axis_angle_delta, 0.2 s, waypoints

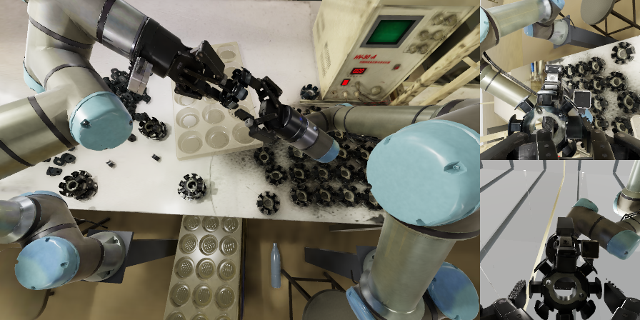R 362 17 418, 10 79 61, -99 12 0, 87. L 365 50 415, -10 -79 -60, 4 60 -80, 34. Camera 83 -1 745, 37 3 -93, 6 -100 -1

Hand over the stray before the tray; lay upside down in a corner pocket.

right position: 0.1 0.5 0.4; rotation: 0.30 -0.90 -0.32 0.1
left position: 0.0 0.0 0.0; rotation: -0.31 0.83 -0.46 0.1; gripper: 0.0
